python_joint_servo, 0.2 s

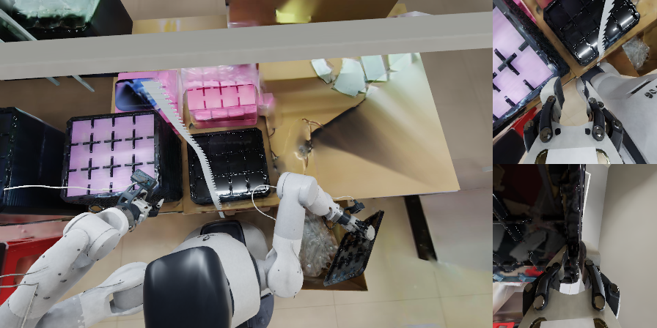R joints 18 -79 -130 -109 52 51 51, 73 -652 138, -63 -77 9, 34 -17 92, 18. L joints 70 39 -115 -130 -61 9 -64, 275 162 373, 43 -29 -86, -56 -83 0, 39. Camera 180 -138 1145, 24 -1 -97, -7 -100 0
right.servo_j([0.314, -1.379, -2.264, -1.910, 0.907, 0.894, 0.883])
right.gripper.move(0.018)
left.servo_j([1.215, 0.677, -2.011, -2.266, -1.061, 0.153, -1.113])
left.gripper.move(0.039)

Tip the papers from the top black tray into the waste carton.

right.servo_j([0.148, -1.586, -2.310, -1.850, 0.844, 0.783, 1.157])
right.gripper.move(0.001)
